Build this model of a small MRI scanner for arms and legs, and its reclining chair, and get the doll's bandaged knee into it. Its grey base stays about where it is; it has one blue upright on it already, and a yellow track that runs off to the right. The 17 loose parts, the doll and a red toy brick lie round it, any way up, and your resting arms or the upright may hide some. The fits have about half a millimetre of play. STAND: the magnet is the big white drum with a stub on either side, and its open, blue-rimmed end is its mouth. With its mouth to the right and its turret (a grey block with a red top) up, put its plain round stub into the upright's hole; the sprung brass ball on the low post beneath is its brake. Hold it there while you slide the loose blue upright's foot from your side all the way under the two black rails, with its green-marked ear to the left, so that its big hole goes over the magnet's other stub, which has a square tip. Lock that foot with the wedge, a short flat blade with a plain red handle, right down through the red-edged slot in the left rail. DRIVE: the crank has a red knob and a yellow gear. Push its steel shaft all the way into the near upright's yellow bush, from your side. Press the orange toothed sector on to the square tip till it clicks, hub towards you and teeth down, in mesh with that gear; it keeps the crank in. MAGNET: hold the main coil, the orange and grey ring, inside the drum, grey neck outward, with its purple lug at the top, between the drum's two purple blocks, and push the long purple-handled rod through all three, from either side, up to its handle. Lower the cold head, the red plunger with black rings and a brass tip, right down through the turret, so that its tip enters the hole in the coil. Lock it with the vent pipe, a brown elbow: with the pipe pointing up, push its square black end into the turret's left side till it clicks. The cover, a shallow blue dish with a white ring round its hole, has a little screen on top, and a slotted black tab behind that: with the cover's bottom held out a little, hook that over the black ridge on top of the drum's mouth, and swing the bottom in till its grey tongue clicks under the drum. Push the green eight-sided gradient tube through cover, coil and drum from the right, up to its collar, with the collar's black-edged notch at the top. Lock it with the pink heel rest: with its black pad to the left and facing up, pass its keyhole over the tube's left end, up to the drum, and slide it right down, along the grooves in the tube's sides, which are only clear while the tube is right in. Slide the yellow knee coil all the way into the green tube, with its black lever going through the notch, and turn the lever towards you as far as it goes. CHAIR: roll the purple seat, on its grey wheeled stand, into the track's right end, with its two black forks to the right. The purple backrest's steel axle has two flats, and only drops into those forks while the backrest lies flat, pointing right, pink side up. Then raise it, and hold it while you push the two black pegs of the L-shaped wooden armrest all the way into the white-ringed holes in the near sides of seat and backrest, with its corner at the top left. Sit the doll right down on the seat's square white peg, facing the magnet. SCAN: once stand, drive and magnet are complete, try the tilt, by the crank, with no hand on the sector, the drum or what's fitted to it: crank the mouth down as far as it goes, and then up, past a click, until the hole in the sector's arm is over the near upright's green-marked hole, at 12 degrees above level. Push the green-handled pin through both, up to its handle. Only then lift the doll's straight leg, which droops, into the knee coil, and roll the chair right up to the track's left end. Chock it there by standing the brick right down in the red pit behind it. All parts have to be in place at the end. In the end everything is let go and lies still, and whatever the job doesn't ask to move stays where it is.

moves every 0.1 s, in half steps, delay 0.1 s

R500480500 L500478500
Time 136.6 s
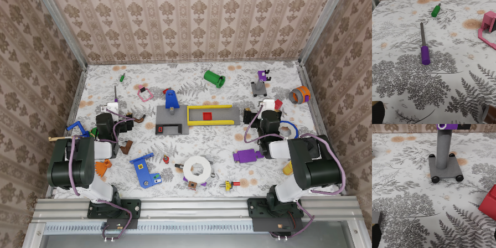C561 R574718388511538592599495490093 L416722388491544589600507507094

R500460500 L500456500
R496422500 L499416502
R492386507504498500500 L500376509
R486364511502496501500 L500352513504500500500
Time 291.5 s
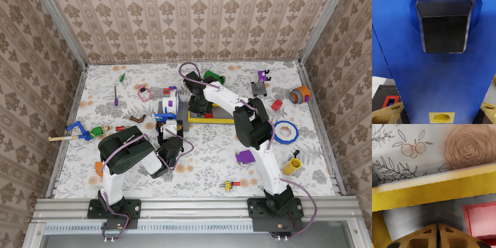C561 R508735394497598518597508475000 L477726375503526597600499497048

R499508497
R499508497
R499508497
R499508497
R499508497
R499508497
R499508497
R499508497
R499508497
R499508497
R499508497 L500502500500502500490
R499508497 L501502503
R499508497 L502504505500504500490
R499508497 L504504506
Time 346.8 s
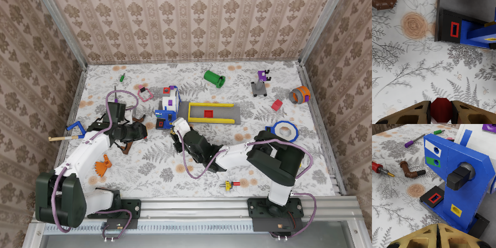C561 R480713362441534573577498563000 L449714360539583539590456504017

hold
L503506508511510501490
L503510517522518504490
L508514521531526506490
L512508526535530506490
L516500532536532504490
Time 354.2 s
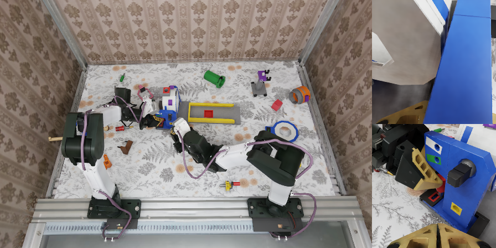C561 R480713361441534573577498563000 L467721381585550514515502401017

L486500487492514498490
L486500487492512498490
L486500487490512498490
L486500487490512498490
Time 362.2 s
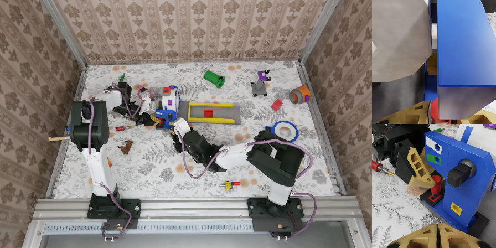C561 R480713361441534573577498563000 L464723380586551493492498400016

hold
L501494503
L501494503
L503500504
L501506503
L501512503
L503514504
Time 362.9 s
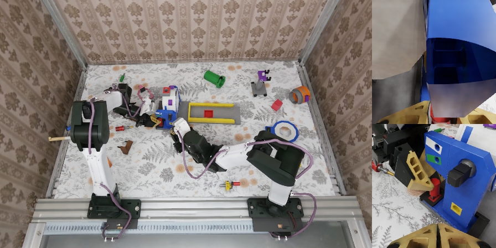C561 R480713361441534573577498563000 L464724380586551492492498400016

L502518501
L502518501
L502514501
L502510501
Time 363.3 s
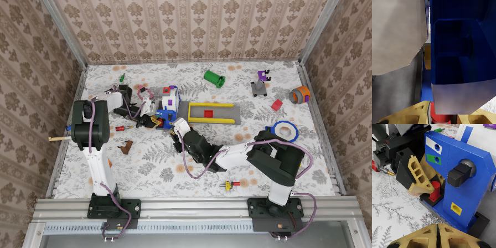C561 R480713361441534573577498563000 L464726380586551492492498400016

L502506501
L503504499
hold
hold
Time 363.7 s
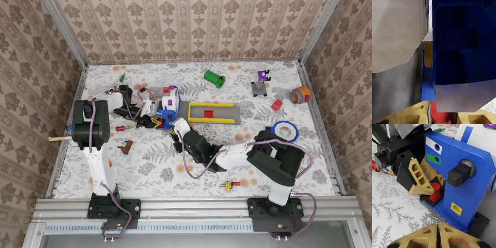C561 R480713361441534573577498563000 L464727380585551493492498400016

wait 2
L502500496
L503500493
L503500488
L502500486500498500490
L504502482
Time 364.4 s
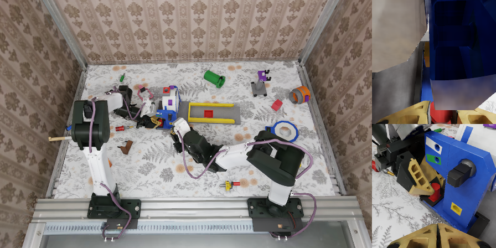C561 R480713361441534573577498563000 L464727380586551494493500400017

L503502479499496502490
L502502477495496502490
L504502473492496503490
L503502470489496504490
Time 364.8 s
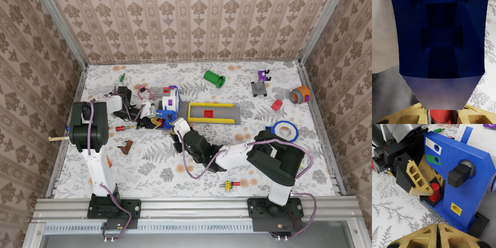C561 R480713361441534573577498563000 L464727379586551497494504400017

L502504468488496503490
L504504464486496502490
L503504461483494503490
L505504458481494502490
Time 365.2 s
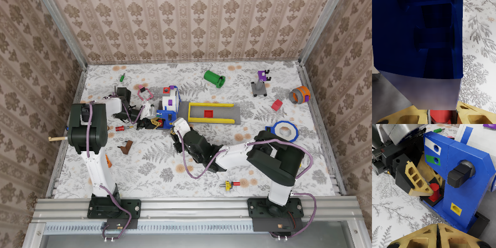C561 R480713361441534573577498563000 L464727379586550501496508400017

L504504455479494503490
L503504451477494502490
L503504448474496503490
L504504449474496503490
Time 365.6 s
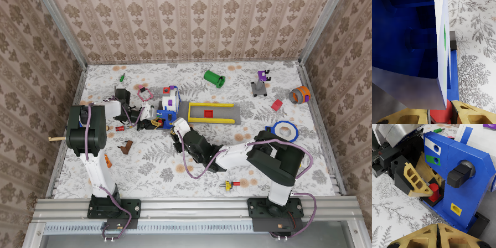C561 R480713361441534573577498563000 L464727379586550504499511401017

L503504453474498503490
L503506453474498503490
L502504454474498503490
L502504454474498503490
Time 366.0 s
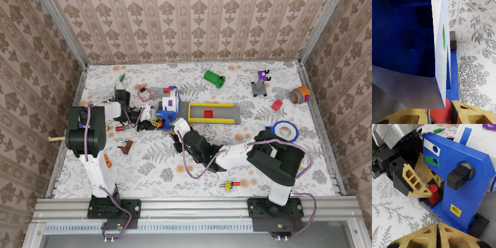C561 R480713361441534573577498563000 L465727378587550505500511401016

L502504454472500502490
L502504459474500503490
L503504457474500503490
L503504457474500503490
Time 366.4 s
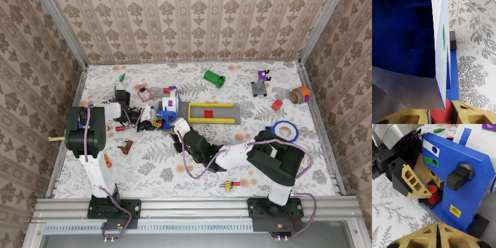C561 R480713361441534573577498563000 L465727378586550505500511401016

L503504457474500503490
L503504457474500503490
L503504457474500503490
L503504457474500503490
L503504457474500503490
L503504457474500503490
L503504457474500503490
L500500500500500500490
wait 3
L501500498500500500523
L501500498500500500523
L500500500500500500519
L495492511
L493492514
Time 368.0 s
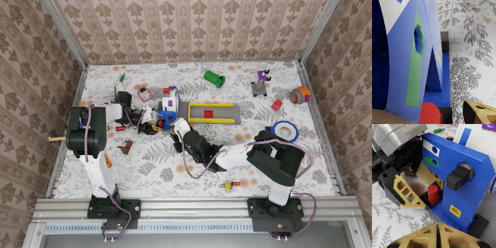C561 R480713361441534573577498563000 L466728376586550503498509400038

L493492514
L481486513
L470480512
L462474511
L463474507
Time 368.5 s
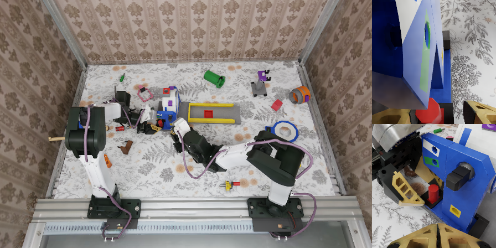C561 R480713361441534573577498563000 L464727377586550504500508400038

L473478501
L481480498
L482478500
L479476501
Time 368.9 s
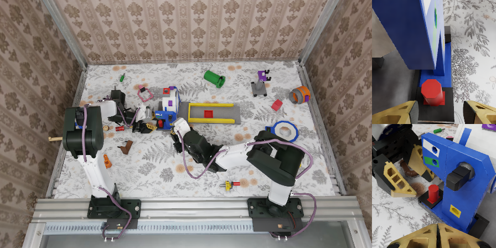C561 R480713361441534573577498563000 L460725376586551504500508400038

L479476503
L479476503
L481476502
L488480503
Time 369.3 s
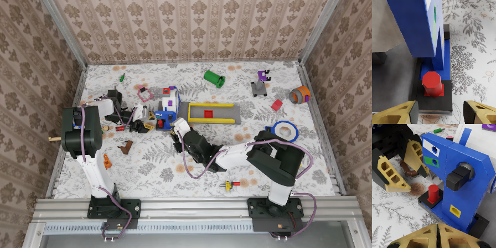C561 R480713361441534573577498563000 L457724377586551504500508400038

L492482503
L496484503
L496484505
L495484506
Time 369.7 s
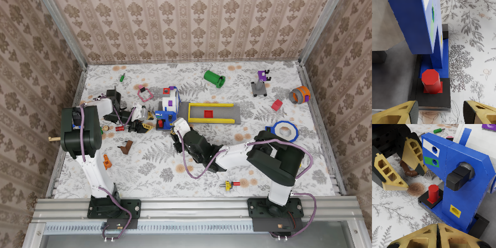C561 R480713361441534573577498563000 L456723376586551503499508400038

L495484506
L497486505
L498488504
L502490501
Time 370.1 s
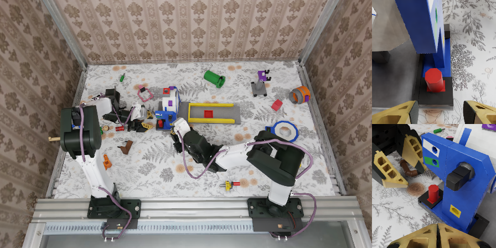C561 R480713361441534573577498563000 L456723377586551504499509400038

L502490501
L502492501
L501492503
L501492503
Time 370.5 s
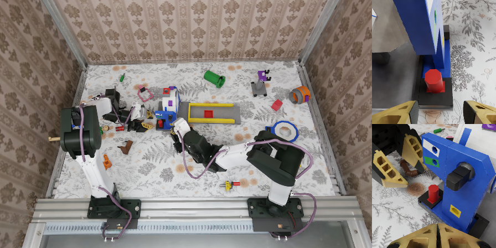C561 R480713361441534573577498563000 L456722377586550504499509400038

L499494502
L500496500
hold
hold
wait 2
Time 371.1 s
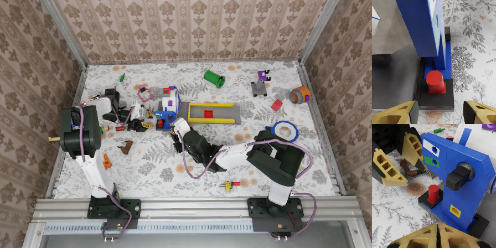C561 R480713361441534573577498563000 L456722377587550504499510401038

hold
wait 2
R513488491498494495514
R527478480494490488508
R548466463490484480512
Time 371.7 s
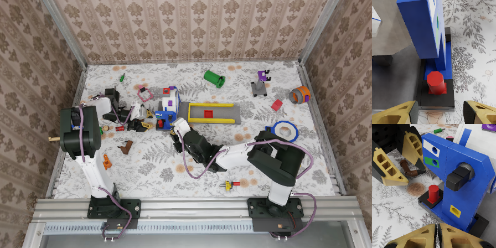C561 R480712361440535573577498564006 L456721377587550504499510401038

R562468450488480470506
R557496459486482469505
R565524456481482460511
R573542448478478452511
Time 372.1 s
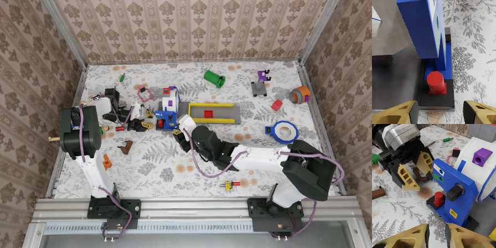C561 R485699355435537567571496571017 L456721377587550504499510401038

R567540452480480457505
R572530446480478457511
R577534441479476455511
R570534447480478457506
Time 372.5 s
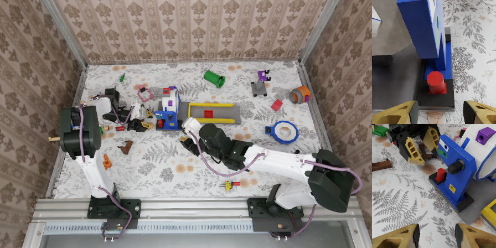C561 R494699348436551557562491578033 L456721377587550504499510401038

R571528443479476459500
R575524440479474459500
R567516448482478463500
R569512444482476463500
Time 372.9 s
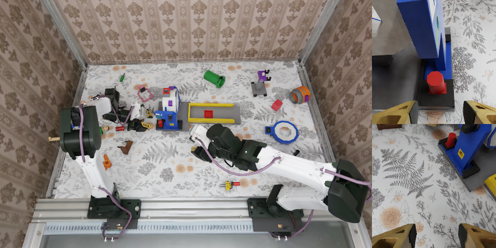C561 R504702340440566546551488585036 L456721377587550504499510401038

R573516439480474462500
R569518444481476465500
R575520440481476465500
R577522437480474462500
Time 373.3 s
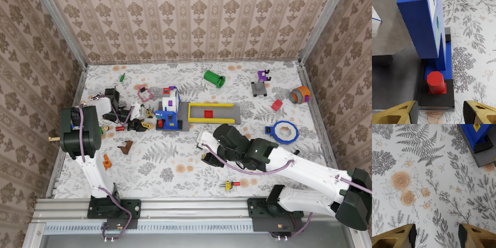C561 R512703332446577535540487591036 L456721377587550504499510401038

R571520443481476465500
R573524439481476465500
R577528435480474464500
R576528439481476466500
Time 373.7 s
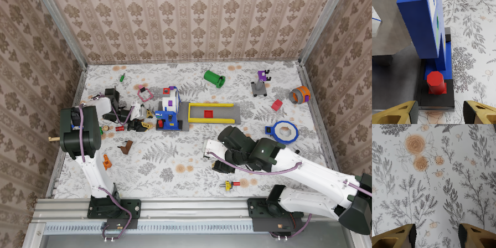C561 R521706325455586524527488596036 L456721377587550504499510401038

R574534438481476466500
R570540440481478466500
R568544441480480468500
R564546444481482471500
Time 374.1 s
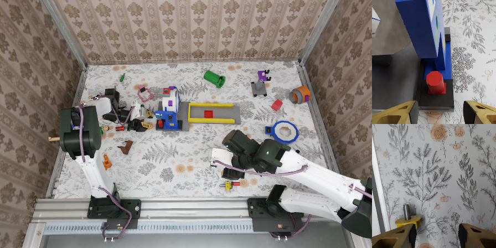C561 R528708319462591515516490598036 L456722377587550504499510401038

R559544450482484474500
R552540456483488476500
R548536461484490477500
R544532463485490480500
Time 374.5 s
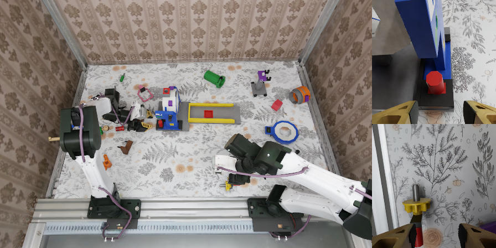C561 R534713314469595509509493599036 L456722377587550504499510401038

R541530464487492481500
R539528465486492482500
R539528465486492482500
R538528467486492482500
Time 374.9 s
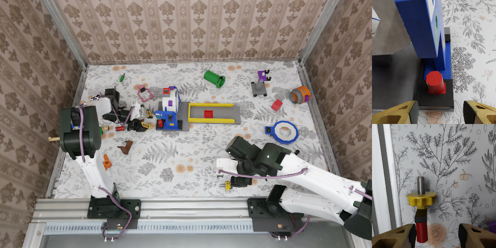C561 R535714313471595508506493600036 L456722377587550504499510401038

R534524470486494482500
R531520473487496485500
R530516474487496485500
R530516474489496486500
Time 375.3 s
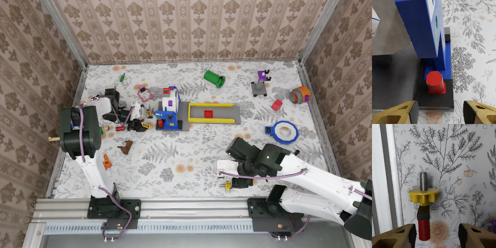C561 R536716312473596507505494600036 L456722377587550504499510401038

R530516474489496486500
R530516474489496486500
R526514477488498488500
R519510483491498491500
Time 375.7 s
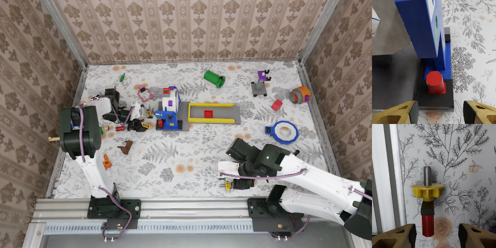C561 R538717311475597505503496600036 L456722377587550504499510401038

R510506489494500495500
R504504495
hold
hold
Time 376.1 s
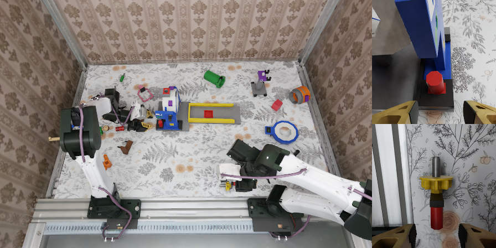C561 R540717309478598502503499600036 L456722377587550504499510401038

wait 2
R495518502
R490534502500500500500
R485544504
R475540510505500504500
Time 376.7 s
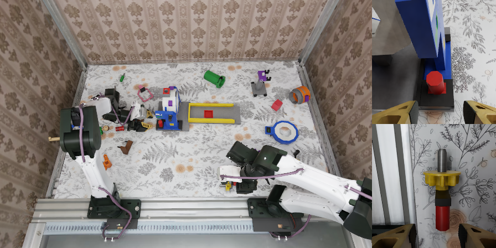C561 R542723307483599498502502600036 L456722377587550504499510401038

R473522516506500510500
R472518518508502511500
R473518516508502511500
R476520513507502508500
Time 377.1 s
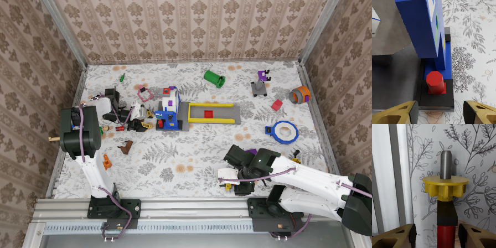C561 R540727307482598498501502600036 L456722377587550504499510401038

R477516511506504507500
R478512514507504508500
R478512514507504508500
R481514513506504507500
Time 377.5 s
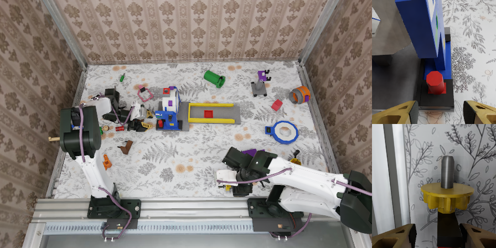C561 R539730307482598498500502600036 L456722377587550504499510401038

R481514513506504505500
R481508513506504505500
R482500514506504507500
R484498515506504507500
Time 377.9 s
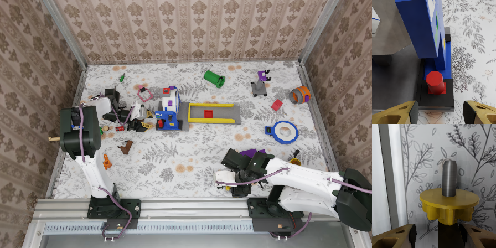C561 R539733307481598498500502600036 L456722377587550504499510401038

R487496514506504505500
R486498511506504505500
R488498512505504504500
R490498511505504504500
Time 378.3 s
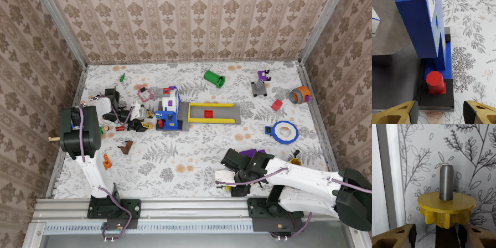C561 R538733308480598499501501600036 L456722377587550504499510401038

R494498508
R497498505
R500500504
hold
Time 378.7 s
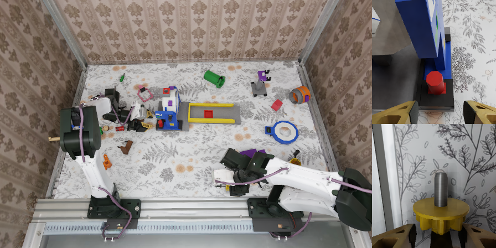C561 R537732308479598500502500600036 L456722377587550504499510401038

hold
hold
hold
R502500501501500498464
R502500501501500498464
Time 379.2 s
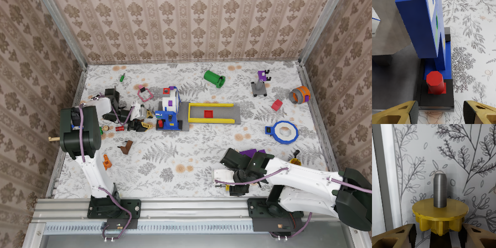C561 R536732309478598500502500600025 L456722377587550504499510401038

R502500501500500500487
R500500500500500500487
R501500498500500500487
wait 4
R503474499
R503450499
R489442508497506505490
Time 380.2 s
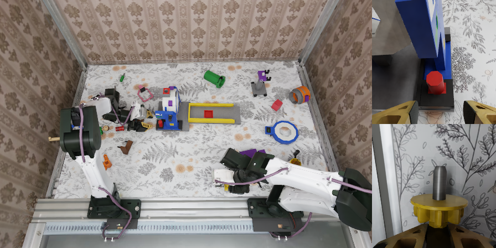C561 R537731308479598500502500600014 L456722377587550504499510401038

R474442521492512512490
R466456526487520518490
R459466525479524521490
R449468524476524526490
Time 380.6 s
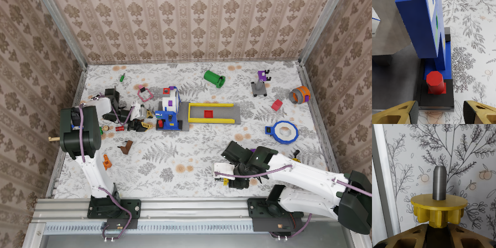C561 R535726312476597501510501600014 L456722377587550504499510401038

R436464527476524531490
R426462534478526536490
R420460537478528541490
R418462543479530543490
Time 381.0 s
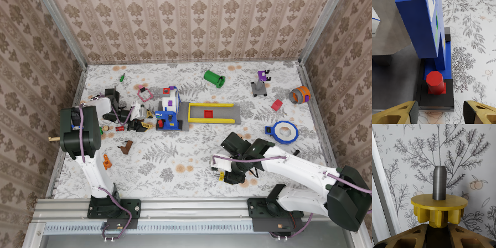C561 R531725316468595494524514596014 L456722377587550504499510401038

R417462545479530545490
R413460547479532545490
R412458551478532547490
R411458553480532548490
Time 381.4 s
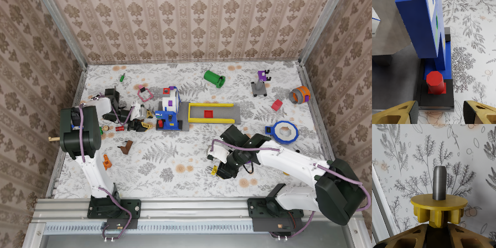C561 R524725320455589491538528588014 L456722377587550504499510401038

R410458555481532549490
R412460555481532549490
R413462556480532548490
R416466555480532548490
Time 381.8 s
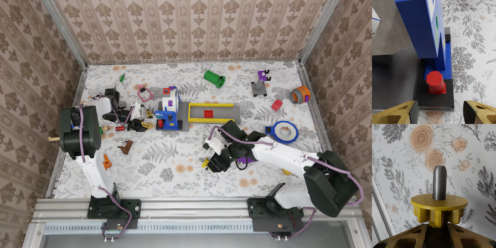C561 R514724327440580493548543576014 L456722377587550504499510401038

R419468554479532545490
R437470539486522538490
R444472533486520535490
R448474531486518533490
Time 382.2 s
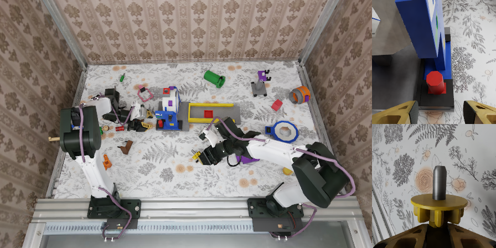C561 R506723333429570497553557563014 L456722377587550504499510401038

R447478528487516532490
R457478521492510527490
R460476519494506526490
R463476518497504525490
